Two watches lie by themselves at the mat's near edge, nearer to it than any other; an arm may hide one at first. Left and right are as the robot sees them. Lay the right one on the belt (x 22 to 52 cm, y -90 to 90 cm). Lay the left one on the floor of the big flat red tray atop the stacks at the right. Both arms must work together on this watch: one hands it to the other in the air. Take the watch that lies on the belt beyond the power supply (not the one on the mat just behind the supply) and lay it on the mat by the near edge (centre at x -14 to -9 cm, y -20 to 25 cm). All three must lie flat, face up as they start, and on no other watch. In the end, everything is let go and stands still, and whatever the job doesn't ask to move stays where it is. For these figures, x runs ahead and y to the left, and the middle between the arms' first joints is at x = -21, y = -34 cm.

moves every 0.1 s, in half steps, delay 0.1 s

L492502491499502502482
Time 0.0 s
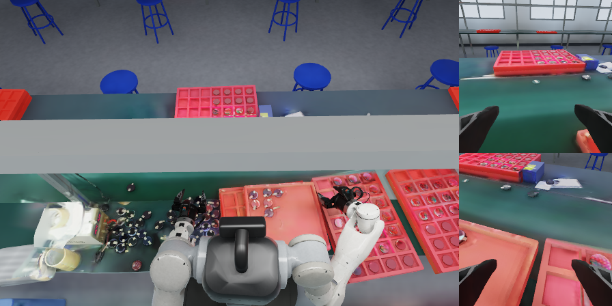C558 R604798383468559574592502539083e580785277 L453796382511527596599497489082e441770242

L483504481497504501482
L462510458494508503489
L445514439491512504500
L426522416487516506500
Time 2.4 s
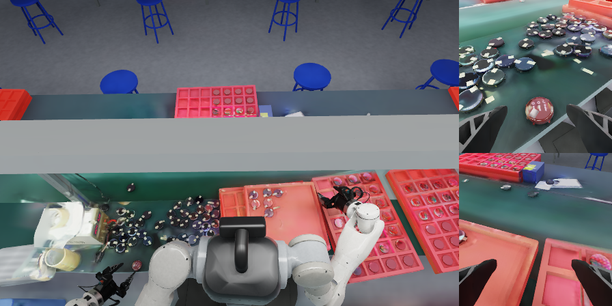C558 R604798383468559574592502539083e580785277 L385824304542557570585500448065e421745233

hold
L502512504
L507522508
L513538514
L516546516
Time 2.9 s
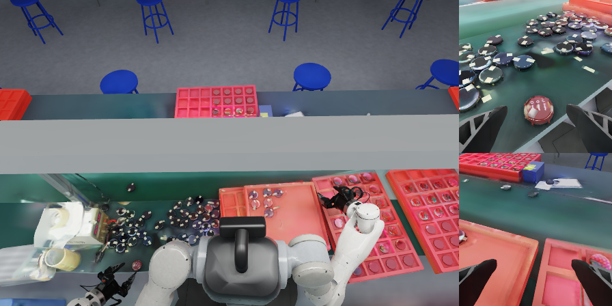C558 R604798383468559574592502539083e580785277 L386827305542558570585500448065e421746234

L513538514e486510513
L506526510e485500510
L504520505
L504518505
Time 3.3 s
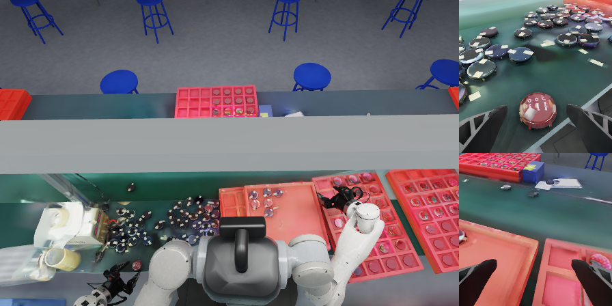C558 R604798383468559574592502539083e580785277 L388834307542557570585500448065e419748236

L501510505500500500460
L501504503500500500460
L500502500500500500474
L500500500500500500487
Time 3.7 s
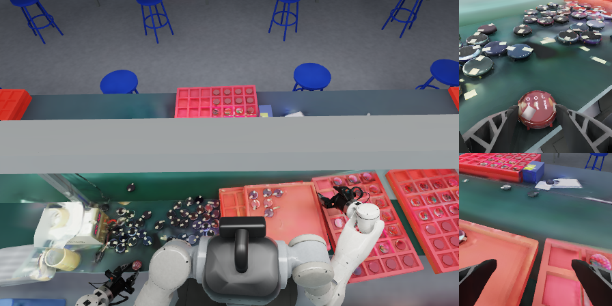C558 R604798383468559574592502539083e580785277 L389836308542557570585500448039e419749237

L500500500500500500487
L500500500500500500487
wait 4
L502488501
L503474502
Re518488480 L509442508
Re523484476 L519418511500504500490
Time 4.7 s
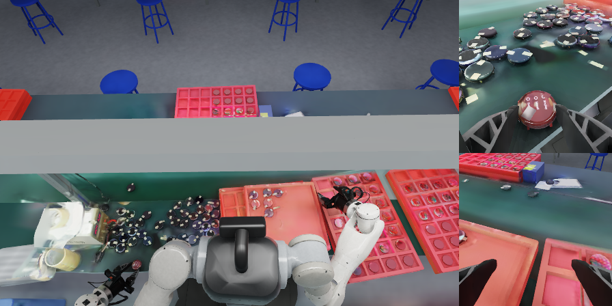C558 R604798383468559574592502539083e581785277 L389832308543558570586500448039e420747235

R500506496 L542414527502512501490
L562420540502516501490
R487498499502496501477 L589440558502524501490e523500488
R477498496500492500477e523482476 L607458571502532501490e514522499
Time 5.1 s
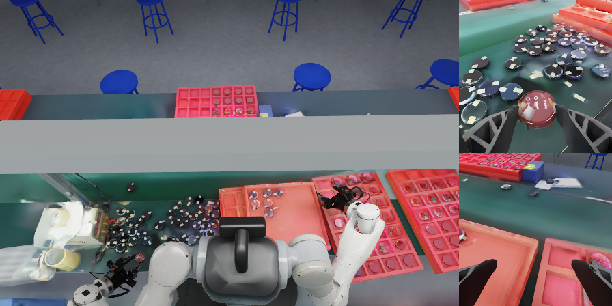C558 R604798383467559573592501540078e583783274 L399817314548558566581499441039e422738230

R450496490500480500487e531476470 L614462582503534499490
R430498485500472500500 L616464578503534499490
R399496479500460500500 L619466578503536499490e472528525
R378494476500452500500 L618466575503536499490e462536538
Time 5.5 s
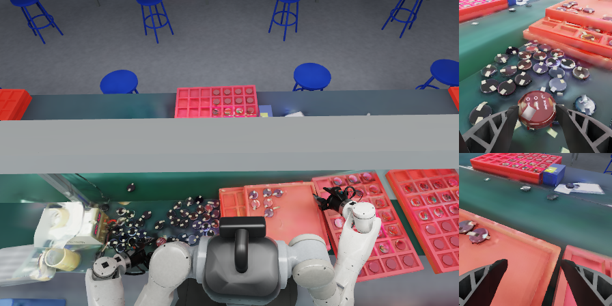C558 R592797381456559568584501554060e587780271 L422810329562558553565499424039e420742233

R364492473502448501500e546468487 L617464577503534499490
R357492471501444503500e558462496 L616466576503534499490
R358498467498444499500 L618468572503536499490
R357494469500444500500 L619470570502534501490
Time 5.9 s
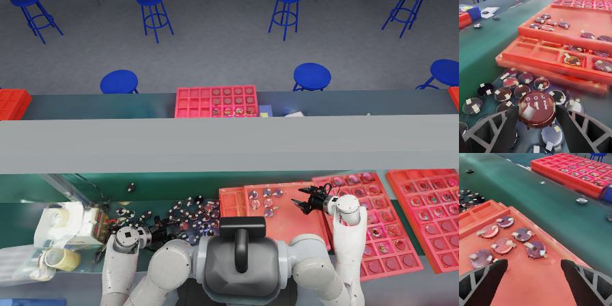C558 R565795375434558547558500582060e594775271 L446804345574558536544499410039e408748246

R357494471501446503500e550476549 L623472563502534501490
R361496473501450503500e549476563 L624476557503534499490
R379504474499460502500 L624484548501534498490
R390504478499470502500 L622490545500532500490
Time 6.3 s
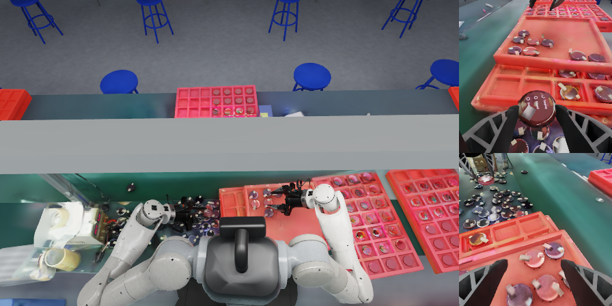C558 R537794370421558520524500597060e602773282 L472799358580557517521499402038e394752272

R399510483499476502500 L604494536502526501490
R402510483499478502500e499502555 L595494531502522501490
R407514486498482503500e495502553 L565494519503514499490
R414518485497484501500 L537496512503508499490
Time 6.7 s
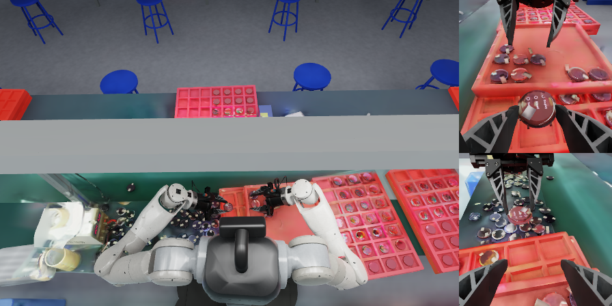C558 R516796367419558506506499600060e600775294 L493799364582558503504500400038e396761295

R438516488497490501500 L515500506
R459508491496494502500 L505498503
R482508495
R493506496
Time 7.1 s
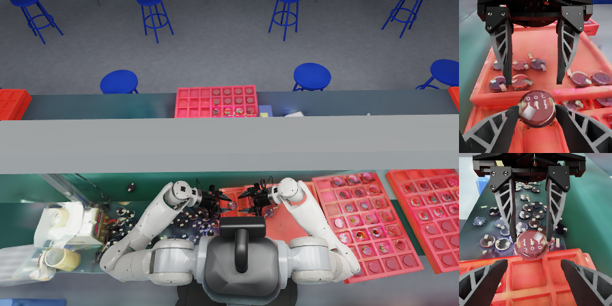C558 R505798366418558500499499600060e597777301 L496798365582558501501500400038e399764299

R500506496
R499504495
R499504495
R500504496
R500504496
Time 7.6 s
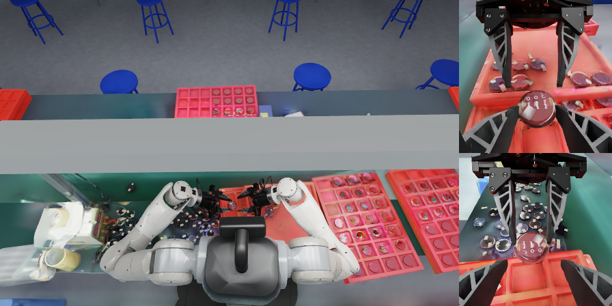C558 R505798366418558499499499600060e596777301 L496798365582558501501500400038e399764299

R499504497
hold
hold
hold
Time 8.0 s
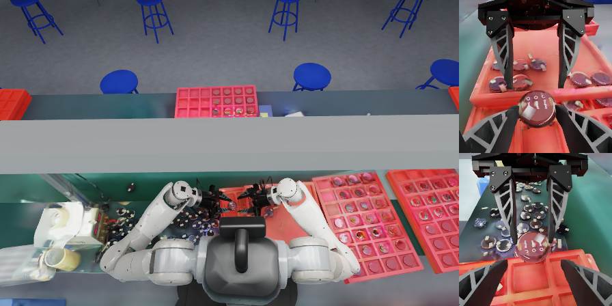C558 R504798365418557499499500600060e597777301 L496798365582558501501500400038e399764299

R489500498
R476500498
R470496496
R470496496
R482496499502500501465
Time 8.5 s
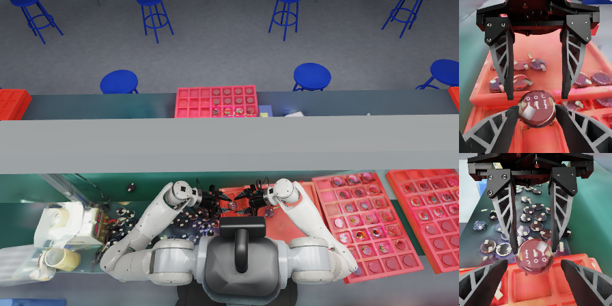C558 R500799365418558499499501600060e595778302 L496798365582558501501500400038e399764299

R493496500502500501465
R499496502502500501479
R498496499500498500487
R498496499500498500487
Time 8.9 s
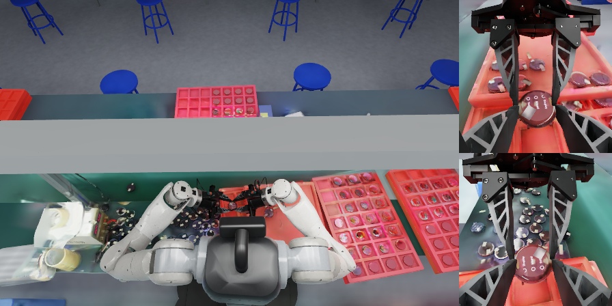C558 R499799365418558500500500600039e594779302 L496798365582558501501500400038e399764299

R497498498500498500487
R498498496
R498498496
R498498496
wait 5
L499500502500500500527
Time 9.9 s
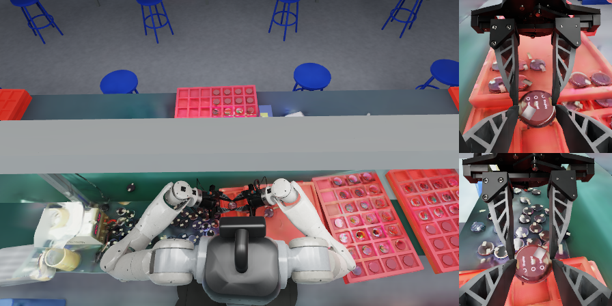C558 R499799365419558500500500600039e594779303 L496798365582557501501500400038e399764299

L499500502500500500527
L499500502500500500518
R506504510
R507504508
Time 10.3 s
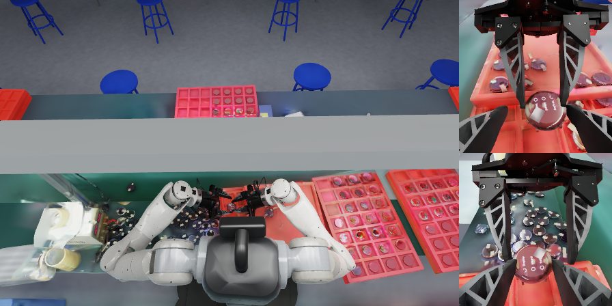C558 R498798364418557498498501600039e594779303 L496798366582558501501500400063e399764299

R505504507
R504502505
R517502503 L488500498
R531502502 L476500498
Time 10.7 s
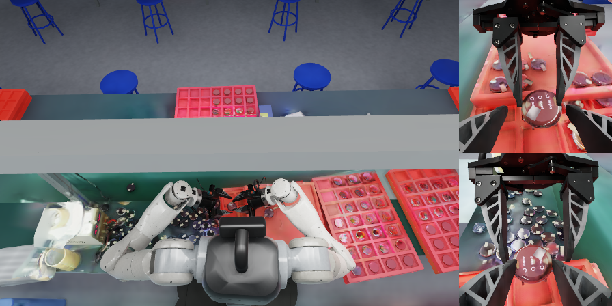C558 R499798365418558499499500600039e595778302 L495798365582557501501500400063e398763298

R565502496 L446504494
R595502492 L424506488
R622506480 L405516464499494502500
R636510465 L399524440497492501500
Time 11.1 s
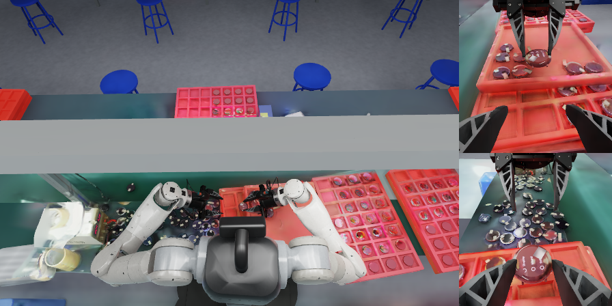C558 R514798364418557499498500600039e602773296 L483798364582557502502501400063e394756292

R641514454e569416415 L417528424497494501500
R583512472e550434453 L449522443
R586514471 L446524430497494501500
R609516459 L425528413500490500500
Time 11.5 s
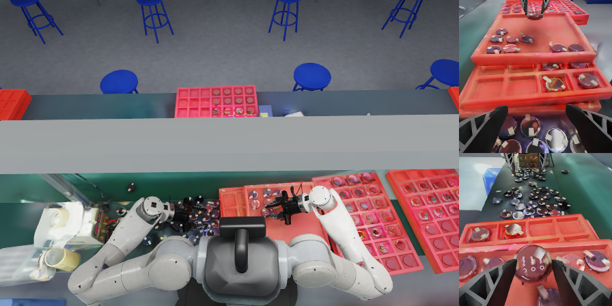C558 R537800357418557499498499600039e613760283 L467803352582557506507501400063e389742276

R630528459 L414536400496488500500
R601546473e519454472 L414534405497490501500
R577560486e523458497 L412536408499488502500
R550554489 L427546419497490501500
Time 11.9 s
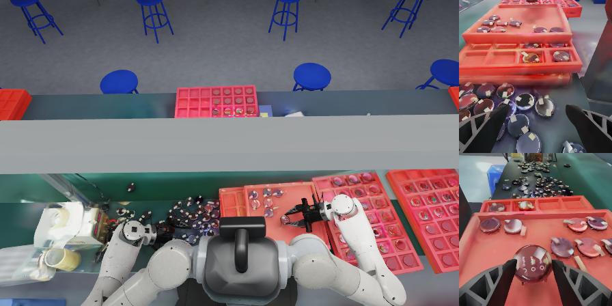C558 R559806351418557499498499600039e616752275 L450809332581557512514501401063e399742252

R528540495 L442558428497492501500
R512518500e515474513 L467570444
R503506499e520464514 L485578457
R501504494 L497554477
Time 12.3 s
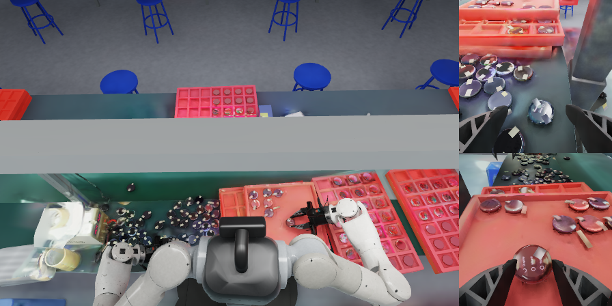C558 R564812351418558500499499600039e619748277 L440822319580558515518501402063e405741244

R499502495 L498534487
L500516496
Re507486504 L501506498e494494503
Re507486504 Le494492503
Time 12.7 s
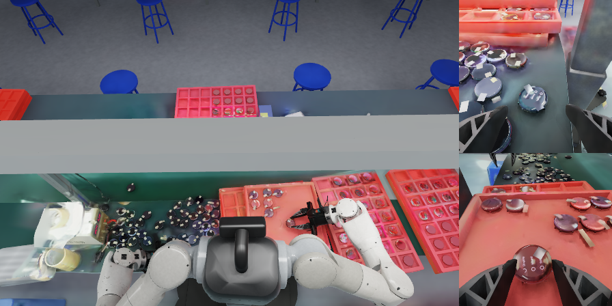C558 R564813350418558499499500600039e620746278 L439828317580557515518500402063e406744245

hold
hold
hold
hold
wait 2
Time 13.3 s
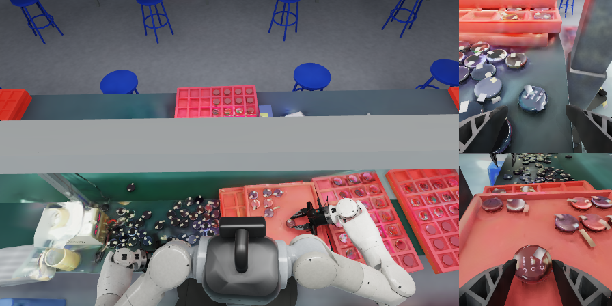C558 R564813350418558499499500600039e621745278 L439828316580557515518500402063e405743245

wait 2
R500510500 L510506503
R498522499 L519512506
R502524501 L531518511
R502522501 L538522515
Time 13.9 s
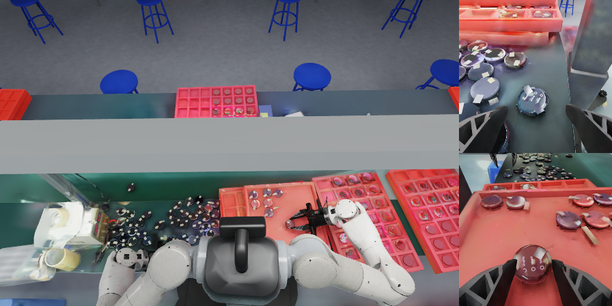C558 R564815350418558498498500600039e621745279 L442831317580558515518500402063e405744246

R502518501e506494510 L531520511
R502514501e506490510 L520516509
R502508501 L511516504
L507516504
